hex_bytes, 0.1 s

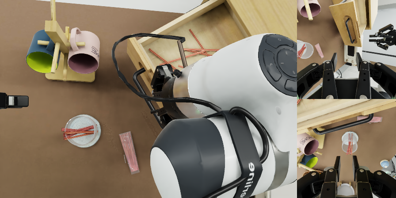R 67 612 47, -28 96 -3, 24 3 -97, 23. L -202 611 51, 86 50 3, 50 -86 -3, 44. Camera 1010, 9 99 10, 100 -9 0

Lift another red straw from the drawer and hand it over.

88E7E18197F380F7D8BB67FC8027FD7FD7FA7FA7D1
